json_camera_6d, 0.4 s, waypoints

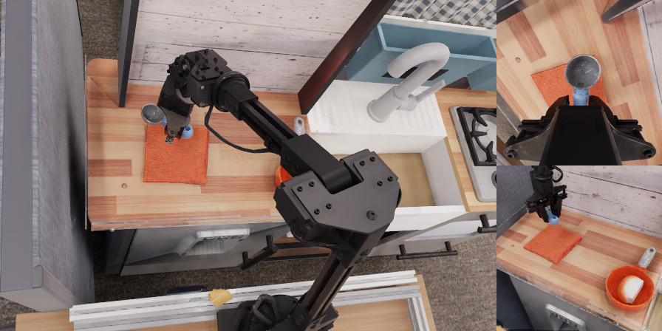R -109 -63 705, -31 38 87, 26 -84 47, 21. Camera 700, 31 -37 -87
{"arm": {"position": [-0.109, -0.063, 0.705], "rotation": [-0.913, -0.373, -0.165, 0.260, -0.844, 0.468], "gripper": 0.021}}

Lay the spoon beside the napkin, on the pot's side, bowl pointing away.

{"arm": {"position": [-0.039, -0.041, 0.720], "rotation": [-0.507, -0.841, 0.188, 0.801, -0.380, 0.462], "gripper": 0.006}}
